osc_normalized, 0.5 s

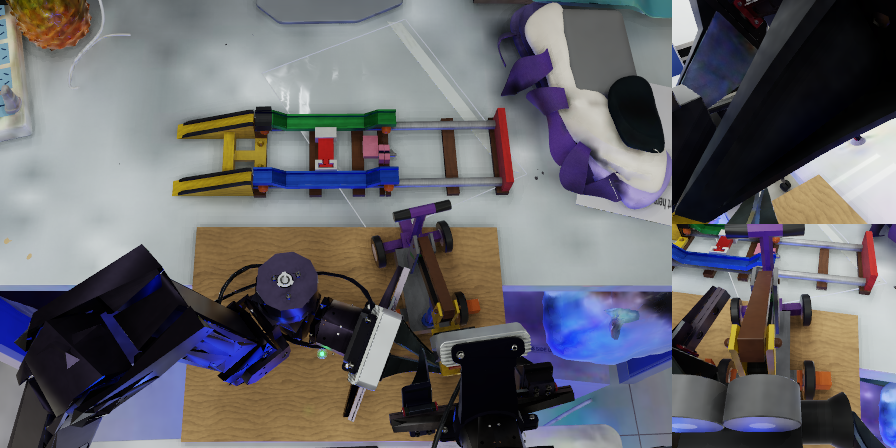R 146 -141 136, 87 8 -50, 12 -99 5, 73. L 134 -127 95, -41 -91 2, -87 38 -30, 0. Camera -5 -2 855, 37 -2 -93, -4 -100 1

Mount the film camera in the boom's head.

[-0.073, -0.006, 0.067, -0.002, 0.001, -0.004, -0.68, 0.009, 0.027, -0.019, 0.000, 0.000, 0.000, 1.00]
